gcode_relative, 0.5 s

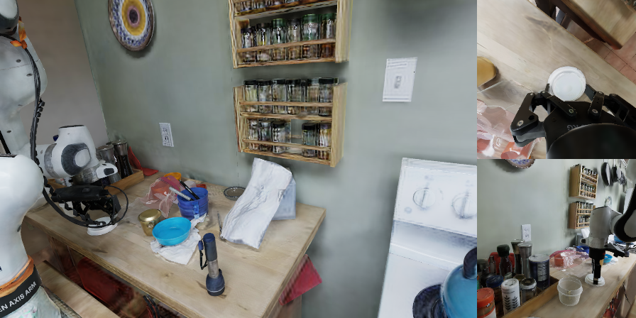R 312 224 10, 0 0 -100, -51 86 0, 86. Camera -68 -632 508, 77 54 -35, 55 -83 -8

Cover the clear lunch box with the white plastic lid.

G91 G1 X0.0 Y0.0 Z11.1 A0.0 B-0.3 C-0.1 S45.9
